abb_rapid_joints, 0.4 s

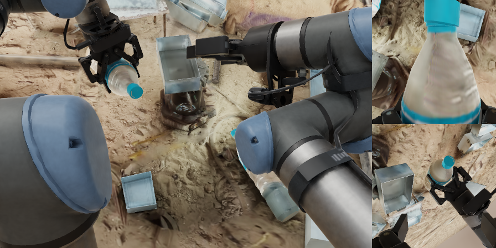R joints -69 -75 -121 -27 117 200, 484 -77 387, 45 66 -60, -36 75 55, 88. L joints -85 -113 -80 -96 75 156, 578 101 199, -29 -28 -92, -53 84 -9, 74. Camera 4 -7 879, 55 -5 -83, -3 -100 4
T_ROB_R: MoveAbsJ [-69.3,-75.4,-120.7,-26.5,117.1,200.3], vmax, fine, tool0;
T_ROB_R: g_MoveTo 87.6;
T_ROB_L: MoveAbsJ [-84.7,-112.8,-79.8,-96.1,74.9,155.6], vmax, fine, tool0;
T_ROB_L: g_MoveTo 73.9;

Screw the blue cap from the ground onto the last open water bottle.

T_ROB_R: MoveAbsJ [-70.4,-73.9,-120.1,-29.2,117.6,199.3], vmax, fine, tool0;
T_ROB_L: MoveAbsJ [-81.6,-112.4,-93.6,-69.9,86.1,192.1], vmax, fine, tool0;
T_ROB_L: g_MoveTo 34.1;
